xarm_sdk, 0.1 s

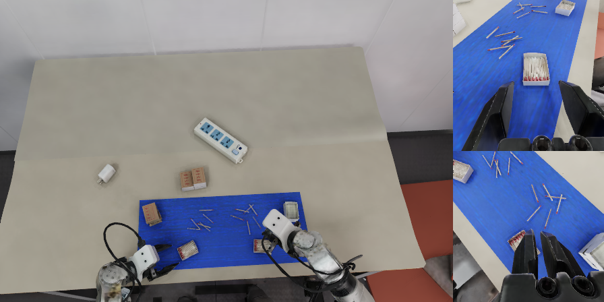R 277 -95 85, 38 51 -77, 80 -60 -1, 7. L 226 158 36, 40 -79 -47, -89 -45 1, 48. Camera 60 19 1020, 44 -1 -90, 0 -100 1
right.set_servo_cartesian([277.2, -95.2, 84.6, -179.4, -39.4, 52.9])
right.set_gripper_position(71)
left.set_servo_cartesian([226.1, 157.7, 36.3, 179.0, -61.7, -62.1])
left.set_gripper_position(497)

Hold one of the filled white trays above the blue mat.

right.set_servo_cartesian([277.2, -95.3, 84.6, -179.4, -39.5, 52.9])
left.set_servo_cartesian([226.5, 157.1, 36.5, 179.3, -61.8, -62.5])
left.set_gripper_position(492)
